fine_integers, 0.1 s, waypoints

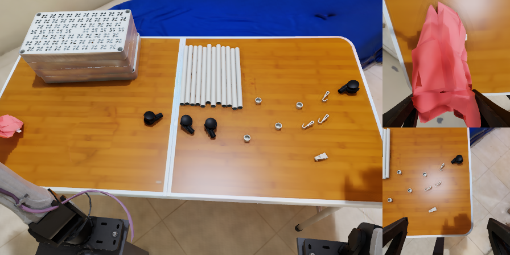R 276 -351 324, 51 0 -86, 1 -100 1, 90. L 208 623 120, 1 2 -100, 1 -100 -2, 56. Camera -73 2 704, 49 9 -87, 10 -99 -5
27616,-35115,32376,30289,208,8244,8960,20838,62268,12031,-31225,-207,-139,5563

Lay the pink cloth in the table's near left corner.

27611,-35112,32375,30291,209,8241,8960,16804,62438,4711,-31302,758,7,1498
